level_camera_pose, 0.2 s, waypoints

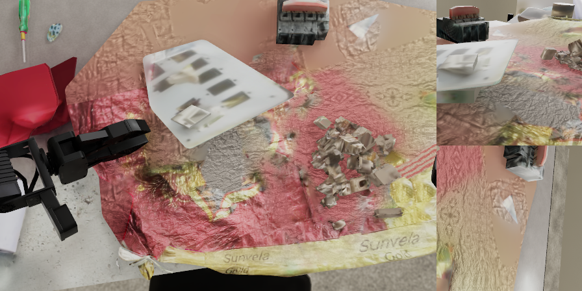R 371 674 167, -13 59 80, 99 0 16, 103. L -162 770 216, 83 36 43, -26 93 -27, 33. Camera 846, -2 97 24, 100 2 0
R593669292487559580599500516103 L460693304583536543474593473033

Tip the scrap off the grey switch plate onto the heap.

L456680304588539526463592486043
